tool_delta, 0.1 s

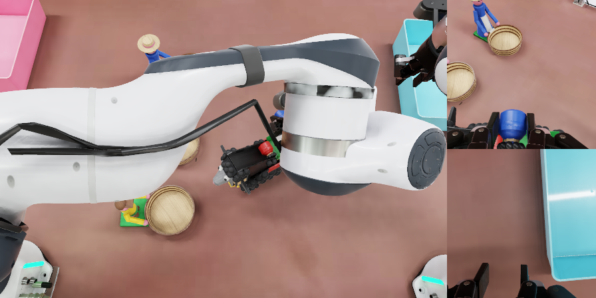R 427 702 445, 2 99 13, 99 0 -15, 36. L 111 625 313, -31 78 54, 86 -1 51, 30. Camera 896, -2 93 36, 100 2 0

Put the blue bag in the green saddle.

R500500500500500500499 L463521519500508502470
